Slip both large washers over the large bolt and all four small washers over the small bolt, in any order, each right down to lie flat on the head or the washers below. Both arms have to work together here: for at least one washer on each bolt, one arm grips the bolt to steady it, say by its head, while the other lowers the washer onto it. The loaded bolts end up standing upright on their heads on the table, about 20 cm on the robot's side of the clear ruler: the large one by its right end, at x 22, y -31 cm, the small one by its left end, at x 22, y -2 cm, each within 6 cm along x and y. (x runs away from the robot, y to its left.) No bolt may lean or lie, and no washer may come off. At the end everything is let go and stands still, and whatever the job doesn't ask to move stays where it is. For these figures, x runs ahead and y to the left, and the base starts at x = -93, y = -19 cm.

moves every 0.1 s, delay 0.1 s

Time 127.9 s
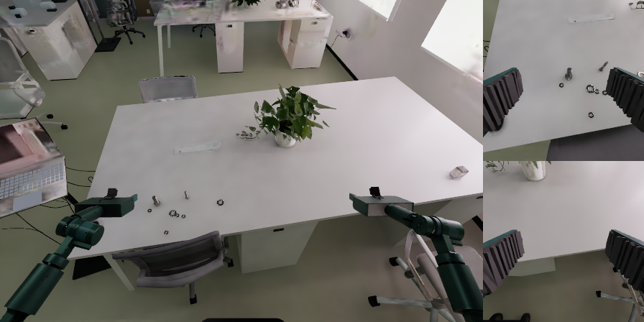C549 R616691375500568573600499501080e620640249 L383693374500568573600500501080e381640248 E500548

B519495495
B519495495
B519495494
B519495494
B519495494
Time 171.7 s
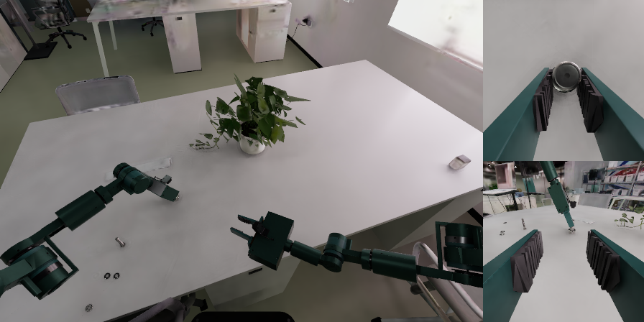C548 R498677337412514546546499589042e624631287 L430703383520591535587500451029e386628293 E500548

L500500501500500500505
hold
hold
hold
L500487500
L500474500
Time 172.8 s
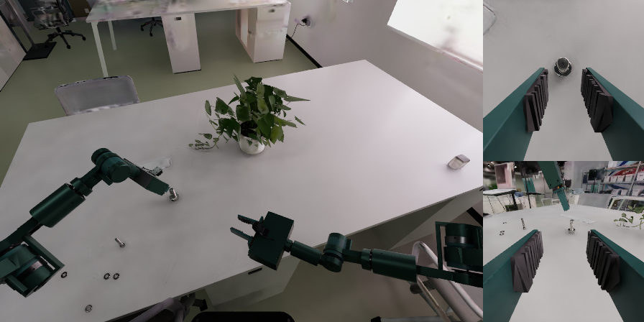C548 R498677337412514546546499589042e624631287 L425685375522592532582500442031e375626291 E500548

L454503452497514503500
L454503452497514503500
L454503451496515504500
L454502452497515504500
L455503451497515503500e461486463
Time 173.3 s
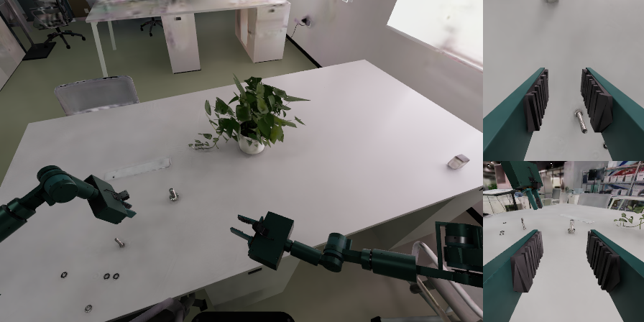C548 R498677337412514546546499589042e624631287 L401686350523595520562501422030e351623275 E500548

L457504453497514503500e466484465
L460505456497513503500
L474515473498508502500
L487524487499503501500
L496515495
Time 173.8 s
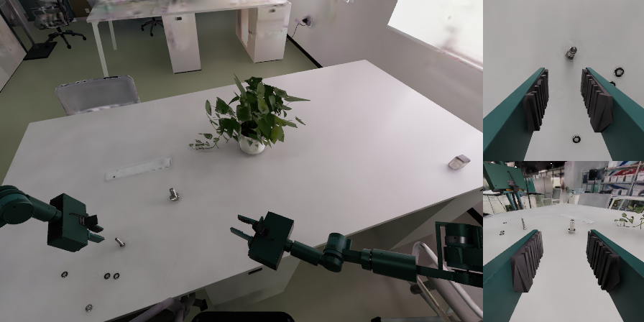C548 R497677337412514546546499589042e624631287 L383690331522597512544501410030e336616260 E500548

L499505498
hold
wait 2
L507503503
L514506505
L521512507
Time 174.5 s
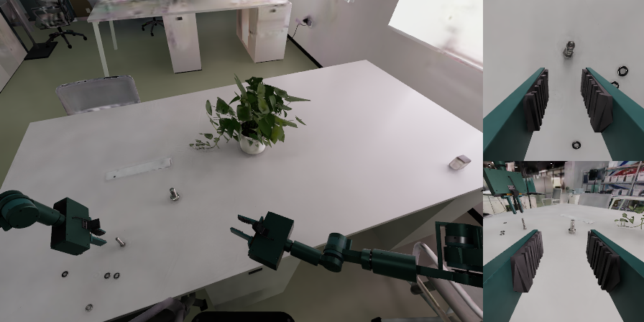C548 R498677337412514546546499589042e624631287 L384693330522597511543500410030e338617259 E500548

L523517508
L516518505
L507519502
L502512501499500500469
L501504500499500500469
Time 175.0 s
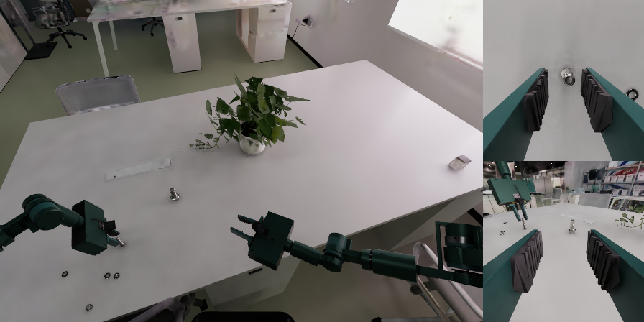C548 R498677337412514546546499589042e624631287 L392702333522597511544500410026e344622262 E500548

L500500500500500500478
L500500500500500500490
L500501500500500500491
L500501500500500500491
L501488500500500500491
L502476501
L515469502500502500491
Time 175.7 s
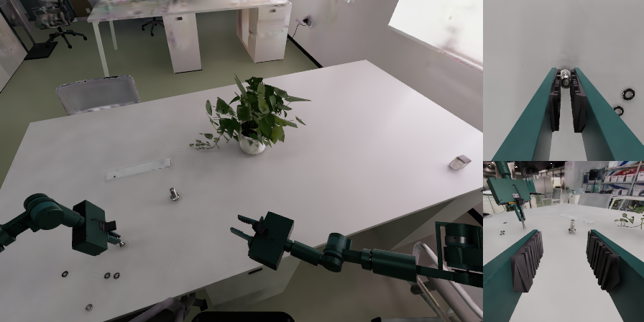C548 R498677337412514546546499589042e624631287 L392699332522597510543499410010e345622264 E500548

L529466503500504500491
L546472506501506500491
L556480506501507500491
L561482506500508499491
L560482507500508500491
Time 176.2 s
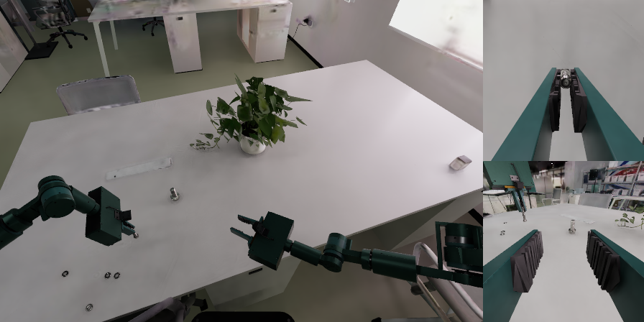C548 R498677337412514546546499589042e624631287 L413685335523597508535499406010e353624275 E500548

L560482507501508500491
L561483506501508500491
L560483506500507500491
L561482507500507499491
L561481507500508499491
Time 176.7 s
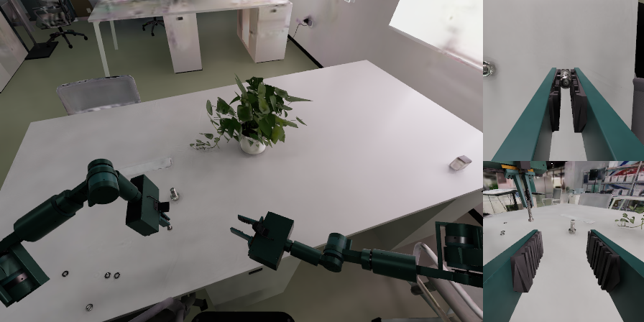C548 R498677337412514546546499589042e624631287 L444676338524597505522500402010e376626291 E500548

L561481506500508500491
L561482505501508500491e555489521
L561482505501508499491e554486518
L557483505500507500491
L553484505500506500491
